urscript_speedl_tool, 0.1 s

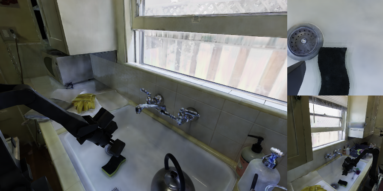R -139 509 459, 32 83 46, 82 0 -57, 85. Camera 503, 1 46 89, 100 -2 0

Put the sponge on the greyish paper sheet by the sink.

speedl(in_tool([-0.134, -0.021, 0.155, 0.12, -0.08, -0.17]), a=5)
rq_move(1)
